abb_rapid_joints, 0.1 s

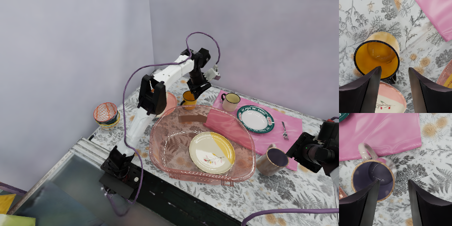R joints 1 74 59 -36 8 14, 327 -312 160, 63 -14 -76, -25 -97 -4, 44. L joints -14 140 144 -74 11 29, 503 168 129, 30 -25 -92, -69 -72 -3, 44. Camera -123 4 726, 57 29 -77, 46 -89 1
T_ROB_R: MoveAbsJ [1.4,74.4,58.9,-36.2,8.3,14.5], vmax, fine, tool0;
T_ROB_R: g_MoveTo 43.7;
T_ROB_L: MoveAbsJ [-14.1,140.0,143.9,-73.5,10.5,29.0], vmax, fine, tool0;
T_ROB_L: g_MoveTo 43.6;

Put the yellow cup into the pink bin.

T_ROB_R: g_MoveTo 44.5;
T_ROB_L: MoveAbsJ [-14.2,137.1,134.1,-66.8,12.0,29.4], vmax, fine, tool0;
T_ROB_L: g_MoveTo 45.0;
